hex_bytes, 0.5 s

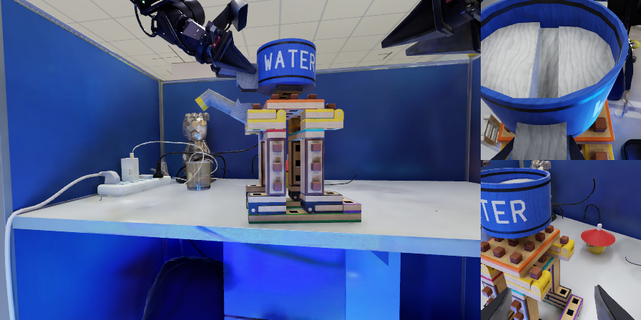R 227 -140 310, -46 12 88, 89 0 46, 56. L 20 -152 436, 87 50 3, 2 1 -100, 30. Camera 124, 0 4 100, 100 1 0

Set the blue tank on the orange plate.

8027FF7FF80080080059F803800800806811805D34
